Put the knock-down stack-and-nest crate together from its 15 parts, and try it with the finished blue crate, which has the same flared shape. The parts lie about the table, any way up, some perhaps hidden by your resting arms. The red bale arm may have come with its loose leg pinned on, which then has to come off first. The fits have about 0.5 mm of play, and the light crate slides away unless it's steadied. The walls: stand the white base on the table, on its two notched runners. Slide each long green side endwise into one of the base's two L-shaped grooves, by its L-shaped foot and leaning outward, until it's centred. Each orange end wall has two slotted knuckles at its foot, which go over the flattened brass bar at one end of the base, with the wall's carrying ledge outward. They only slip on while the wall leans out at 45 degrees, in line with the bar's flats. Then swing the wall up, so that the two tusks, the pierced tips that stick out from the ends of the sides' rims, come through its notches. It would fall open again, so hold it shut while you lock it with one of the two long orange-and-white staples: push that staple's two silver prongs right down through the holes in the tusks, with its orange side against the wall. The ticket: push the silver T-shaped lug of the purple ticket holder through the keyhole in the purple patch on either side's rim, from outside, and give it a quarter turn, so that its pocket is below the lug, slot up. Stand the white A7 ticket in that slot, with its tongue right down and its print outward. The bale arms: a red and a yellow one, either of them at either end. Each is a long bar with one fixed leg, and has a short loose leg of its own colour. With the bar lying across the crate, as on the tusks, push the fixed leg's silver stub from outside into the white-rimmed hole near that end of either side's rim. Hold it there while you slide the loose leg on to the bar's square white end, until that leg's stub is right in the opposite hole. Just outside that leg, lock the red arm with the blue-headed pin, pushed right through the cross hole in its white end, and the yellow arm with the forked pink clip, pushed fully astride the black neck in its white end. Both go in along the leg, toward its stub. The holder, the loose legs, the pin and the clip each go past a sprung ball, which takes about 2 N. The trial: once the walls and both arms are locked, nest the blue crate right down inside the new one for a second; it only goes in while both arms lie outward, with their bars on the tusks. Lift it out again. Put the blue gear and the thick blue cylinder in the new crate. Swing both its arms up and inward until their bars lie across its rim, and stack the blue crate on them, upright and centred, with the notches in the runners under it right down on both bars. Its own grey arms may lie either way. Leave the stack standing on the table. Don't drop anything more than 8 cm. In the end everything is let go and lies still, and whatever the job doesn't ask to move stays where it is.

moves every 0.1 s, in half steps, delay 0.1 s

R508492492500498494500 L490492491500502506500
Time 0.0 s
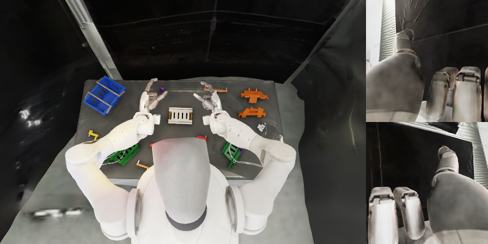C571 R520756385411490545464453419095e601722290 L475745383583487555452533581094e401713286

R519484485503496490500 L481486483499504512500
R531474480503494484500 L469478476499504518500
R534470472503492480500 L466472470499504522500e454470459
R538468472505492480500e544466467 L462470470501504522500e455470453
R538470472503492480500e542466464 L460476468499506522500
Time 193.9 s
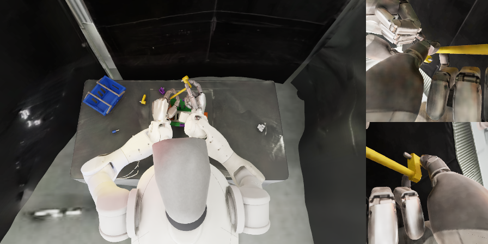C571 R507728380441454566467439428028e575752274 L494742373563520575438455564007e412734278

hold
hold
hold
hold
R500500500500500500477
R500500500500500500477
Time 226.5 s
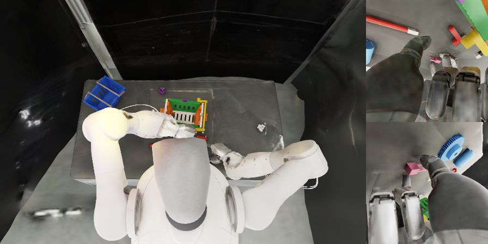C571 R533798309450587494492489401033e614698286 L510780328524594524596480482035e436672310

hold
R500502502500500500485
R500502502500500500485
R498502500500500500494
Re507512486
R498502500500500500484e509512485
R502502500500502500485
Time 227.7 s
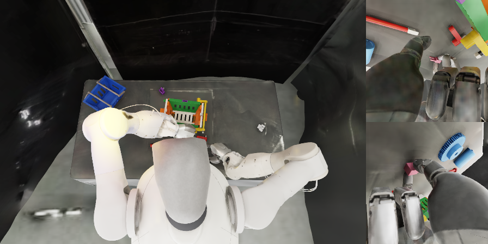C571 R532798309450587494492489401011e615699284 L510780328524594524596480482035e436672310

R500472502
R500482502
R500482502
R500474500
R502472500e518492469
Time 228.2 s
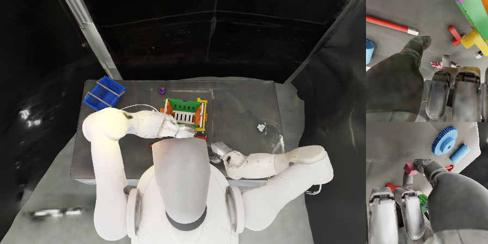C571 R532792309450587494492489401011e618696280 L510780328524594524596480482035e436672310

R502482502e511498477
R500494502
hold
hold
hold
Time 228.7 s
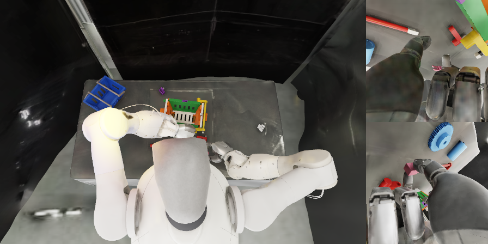C571 R532789309450587495491489401011e620694277 L510780328524594524596480482035e434673310

R503492512502504498492 L492500504494492494507
R507486524502508494492 L486498505489484485507
R511474545502514492492 L471498508481472477509
R516462559505518490492 L459496510474460468507
R520454571507520486492 L453496511472456464509
R519452579507524486492 L453496511472456464507
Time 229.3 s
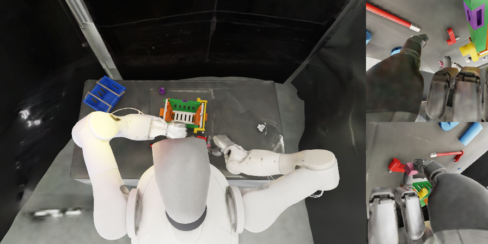C571 R536782322458591504476494403011e617688280 L502779330542589515588456516049e421680306

R512460567505520488492 L451496511470456464510e411562455
R512462563509512487492 L451496511470456464508e413566447
R498486536504508492492 L449498511470454464500
R489500521502506496492e446474539 L453498511470454464500
R489504511 L453498509470456464500e447552443
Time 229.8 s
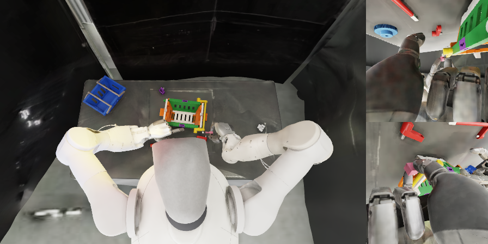C571 R537775335466593513463499407011e601670296 L490777333565574515552442563058e403694294

R492504504 L453496509472456464500e440564426
R496502502 L449500509470456464500
Re479488511 L451500507470456462500
Re477484511 L453498507472456464500e468550426
L454500505470456464500
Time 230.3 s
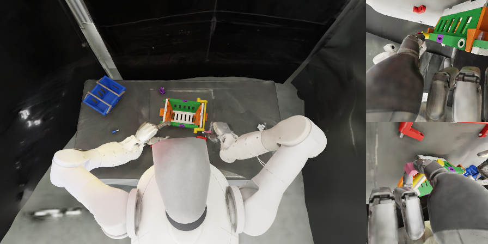C571 R536776335466593512463499407011e596669300 L479775336579555527504452587058e392707279

L456500505470456464500
L458498505472458464500
Re481488509 L466506506478468473500
Re479486509 L476514505483476481500
L490526507491486487500
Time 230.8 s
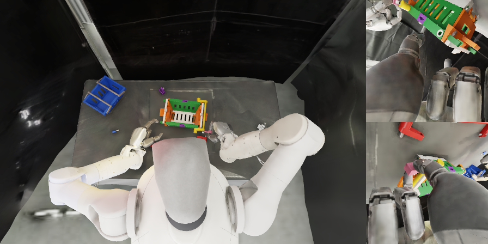C571 R536776335466593512463499407011e594667301 L468775339580540545459480589058e389716264

L500540506494494494500
L508536506
L508534506e519538485
Re480488507 L506522504e513532477
Re479488509 L502516498
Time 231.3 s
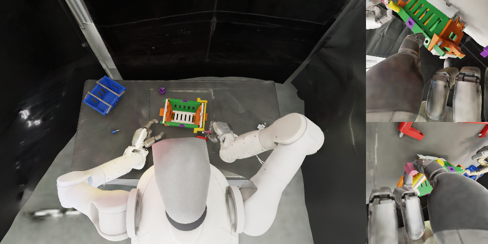C571 R536776336466593513463499407011e593667301 L468783341579537548454484588058e392724262

L500500500
L500500500
L498492498
L498490496
hold
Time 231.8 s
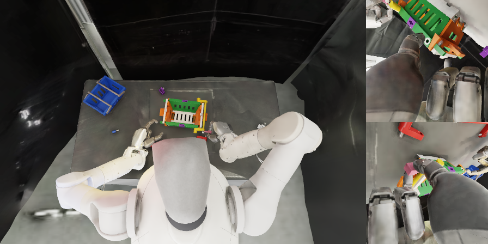C571 R536776336466593513463499407011e591666302 L467782341579538548454485588058e392723261

hold
hold
hold
L504502498494500504500
L506502498486500505500
L506500498484500505500
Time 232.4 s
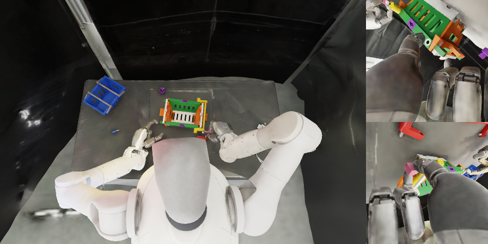C571 R536776336466593513463499407011e591665302 L468783341579541546454488588058e391722261

L502500498492500504500e495500488
L502500500496500504500e499508482
L506506496494500504500
L504500498
L504500498
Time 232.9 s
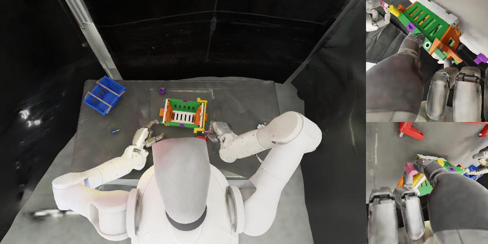C571 R536776336466593513463499407011e591665302 L469783340577547543455493589058e390721260

L506500498
L506500500e503510486
Le501510486
hold
hold
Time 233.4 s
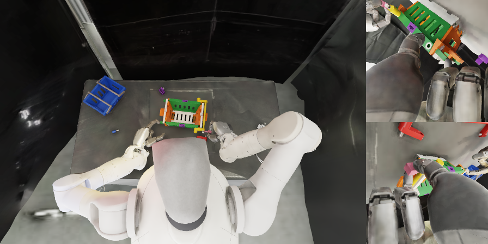C571 R536776336466593513463499407011e591665302 L470783340577547543455492589058e391723258

hold
hold
hold
R502502502498494504492
R504504504498488508492
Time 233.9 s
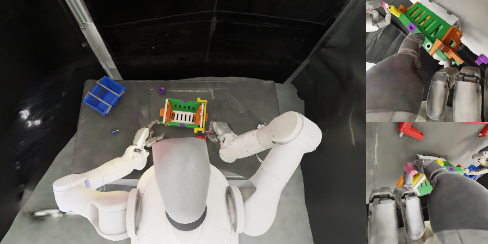C571 R536776336466593512464499407011e591665302 L470783340577547543455493589058e391723258

R506504504498490508492
hold
hold
hold
hold
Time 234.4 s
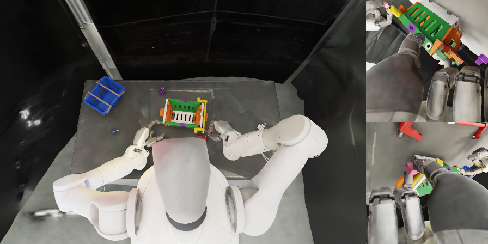C571 R537777336461592509469496405011e596667299 L470783340577547543455493589058e391723258

R496500500
R492500500
R494500500
R496502502
R494502502
R496500500
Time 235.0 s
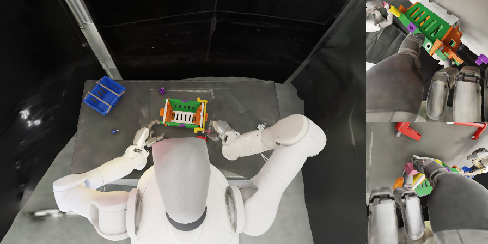C571 R535777336461592509470496405011e595667300 L470783340577547543455493589058e391723258

R496500502e506508498
R492500502e506508500
R494502500
R496502500
R494500502
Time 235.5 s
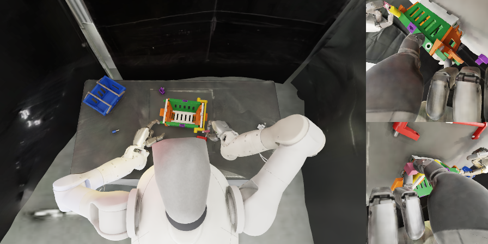C571 R534777336461592509469496405011e595668300 L470783340577547543455493589058e391723258

R494500502
R494500502
R494500502
R496500502
R498502500
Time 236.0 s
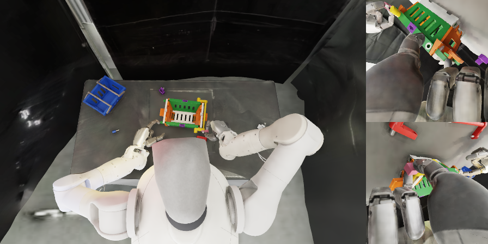C571 R532777337461592509470496405011e594669301 L470783340577547543455493589058e391723258

hold
hold
hold
R500500500500502500514
R500500500500502500509
hold
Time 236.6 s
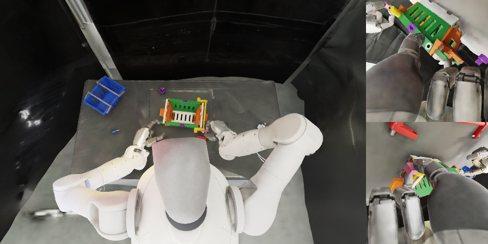C571 R532777337462592509469496405013e594669302 L470783340577547543455493589058e391723258

hold
hold
hold
R500500500500500500523
R500500500500500500523
R500500500500500500510
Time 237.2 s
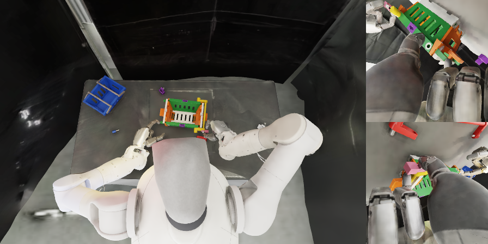C571 R532777337461592509469496405031e594669301 L470783340577547543455493589058e391722258

hold
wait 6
R510488499 L486498499
R522476497 L474496500
R526468502 L464494502
R526464506 L458492501
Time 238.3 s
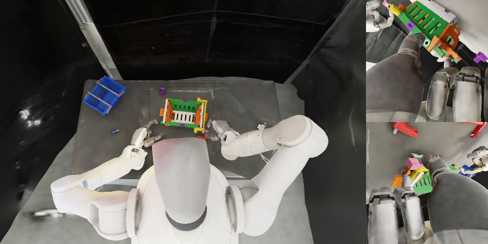C571 R536773336461592509469496405036e596666298 L465782340577547543455493589058e389721257

R509470523498496498500 L464494502
R490476539498494498500 L474496500e493496480
R468480560496492496500 L484498499e497502480
R451482577494490494500 L490502497
R441490587494488492500e435498544 L496500500
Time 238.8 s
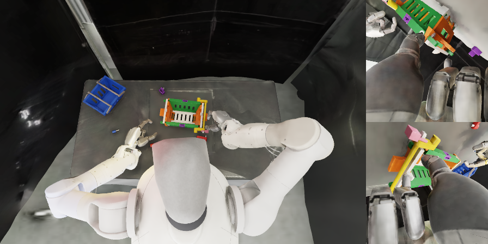C571 R533767347464593504473494404036e595662297 L459781340577547543455493589058e387719253

R438498592494486492500e423504549
R437510588494486492496
R439520586492488492500
R450522569494490494500
R461518552496492496500 Le503508486
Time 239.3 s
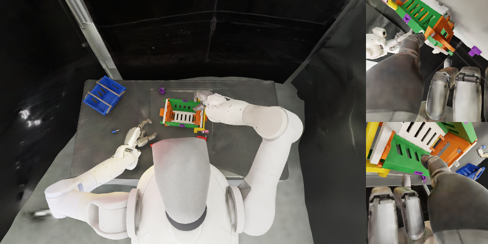C571 R517768372471596496484491402035e578667309 L459781340577547543455493589058e387719253

R474514534496494496500 Le503510484
R483508521
R491506513
R493504510
R496502504
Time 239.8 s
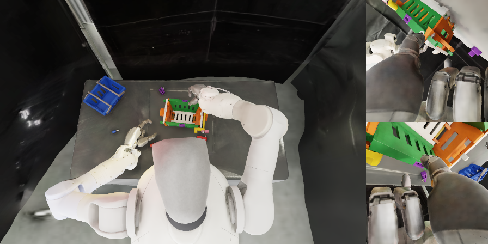C571 R511771380473596493487489401035e570672312 L459781341577547543455493589058e387720252

hold
hold
hold
hold
R500508500498498500500
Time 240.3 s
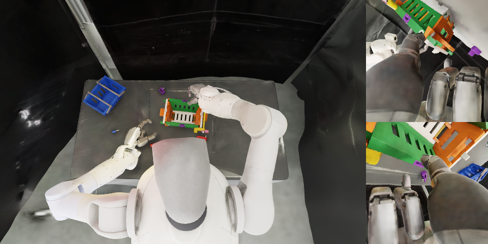C571 R511771380473596493487489401035e570673313 L459781340577547543455493589058e387720251

R498514500
R498514498
R498512498
R500512500
R500510500
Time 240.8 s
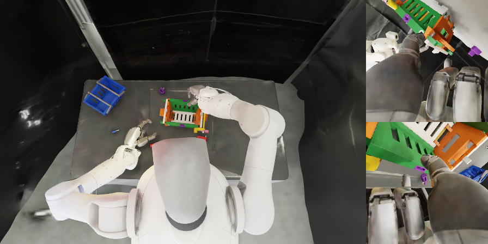C571 R510775380473596492488488401035e569675313 L459781340577547543455493589058e387720251

R500510500
R500508500
R498508500500498498500
R498506502
R500506500
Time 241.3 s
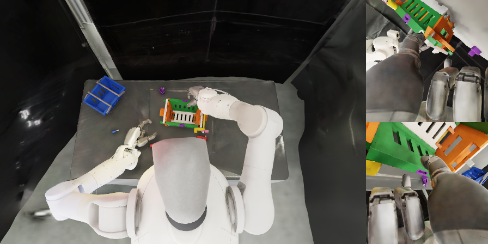C571 R510777380474596492488488401035e568676314 L459781340577547543455493589058e387720251

R500506500
R498508500
R498508500
R498506500
R500506500
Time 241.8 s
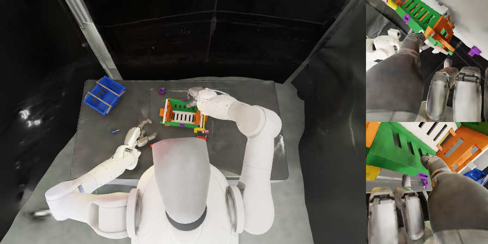C571 R510778379474596491488488401035e567678314 L459781340577547543455493589058e387720251

R500508500
R498508500
R498504500
hold
hold
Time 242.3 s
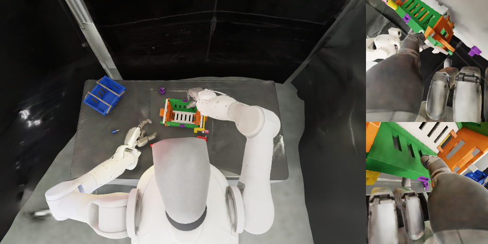C571 R509780379474596491488488401035e567679314 L459781340577547543455493589058e387720251

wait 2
R500500502500500500487
R498498502500500500487
R496500500500500500476
R498500500498500500480
R500500500498500502487
R500500500500500502487
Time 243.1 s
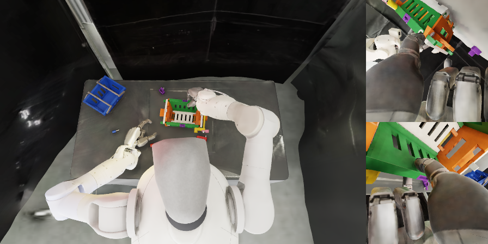C571 R509780380474596491489488401016e566679314 L459781340577547543455493589058e387720251

R500500500500500500487
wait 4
R498500502500490500490
R498500506500482500490
R498500508500480500490
R498500504500488500490
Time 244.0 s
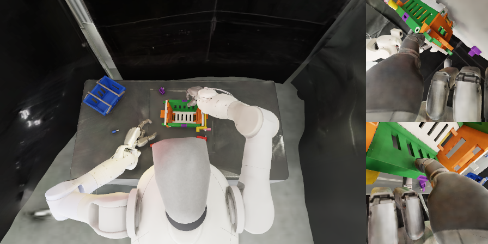C571 R509780381475596488499488401016e566680315 L459781340577547543455493589058e387720251

R496500504500486500490
R496500506500478500490
R496500506500480500490
R496500506500476500490
R496500504500472500490
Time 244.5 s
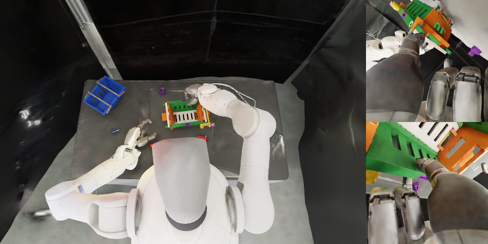C571 R508780382477596484515487402016e564683315 L459781340577547543455493589058e387720251

R496500504500482500490
R496500504500480500490
R494500504500470500490
R496502502500482500490
Re506510500
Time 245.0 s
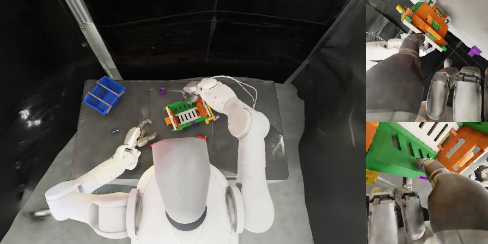C571 R507780383481596479537487408016e561687316 L459781340577547543455493589058e387720251

Re510506499
hold
hold
hold
R500500500500500500514
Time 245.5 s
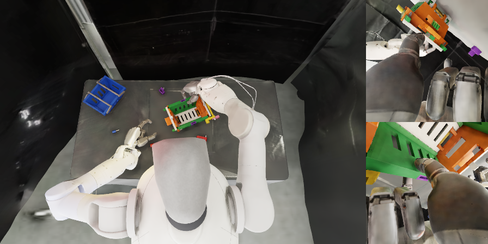C571 R506780383481596479537487408016e561688316 L459781340577547543455493589058e387720251

R500500500500500500509
hold
hold
hold
hold
R500500500500500500515
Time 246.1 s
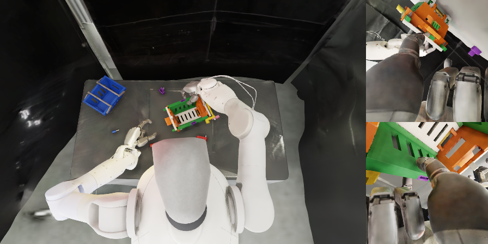C571 R507780383481596479537487408021e562688316 L459781340577547543455493589058e387720251

R500500500500500500515
R500500500500500500507
hold
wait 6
R502484502
R504468504
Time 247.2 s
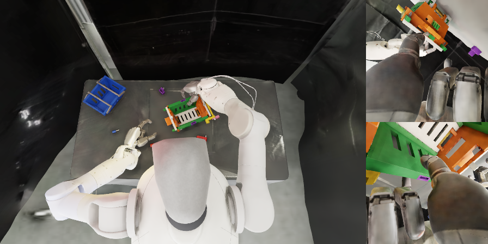C571 R507779383481596479537487408034e562686316 L459781340577547543455493589058e387720251

R504456504
R504450500
R495454482502502504500
R486462459502504508500
R478468433501508510496
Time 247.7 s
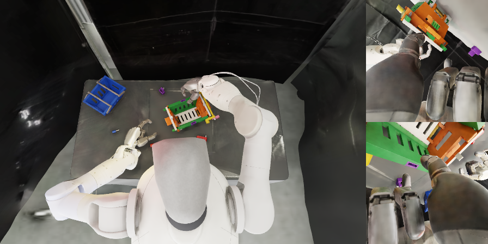C571 R506768378478595479537488408034e567677313 L459781340577547543455493589058e387720251

R471472412503510512500
R466482398503508514495
R462490392503510516500
R461496389501510516500e535490486
R463496390501510514500e527498490
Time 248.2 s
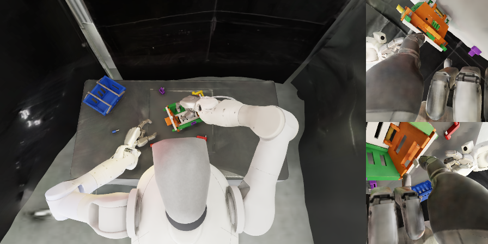C571 R496764350464592484529495404029e576667309 L459781340577547543455493589058e387720251

R468504402501510512500
R471510416501508512500
R476534428501506510500
R482554441502504506500
R483572445500504506500
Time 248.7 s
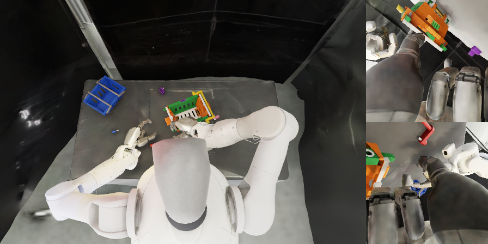C571 R489771328454588489522499402029e576673311 L459781340577547543455493589058e387720251

R483586449500504506500
R486574459500504504500
R488558467500502504500
R493536480e498546504
R497522486e510534499
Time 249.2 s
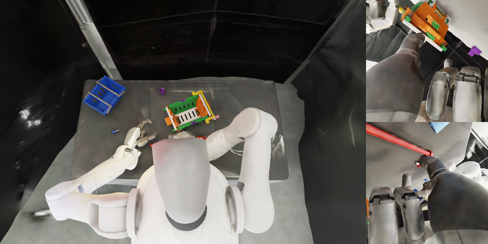C571 R485788318450586490520501402029e567687315 L459781340577547543455493589058e387720251

R498516494
R498512494500502502500
R498504498
hold
Re508504498
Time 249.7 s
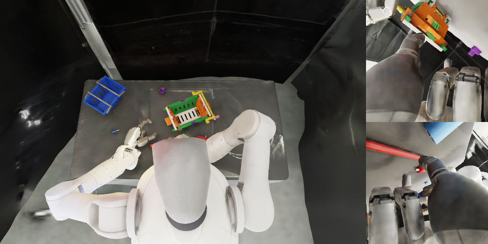C571 R485790317450586491519500402029e568691315 L459781340577547543455493589058e387720251

Re508504498
hold
hold
hold
hold
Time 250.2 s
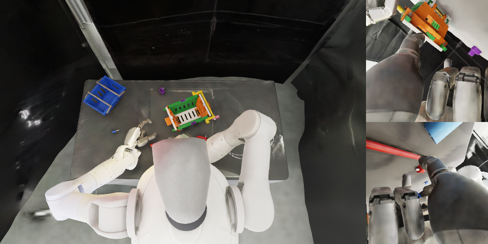C571 R485790317450586491519501402029e569692315 L459781340577547543455493589058e387720251

R498508500
R496514500
R494514500
R494512500e512522497
R494510500e516524495
R498512500
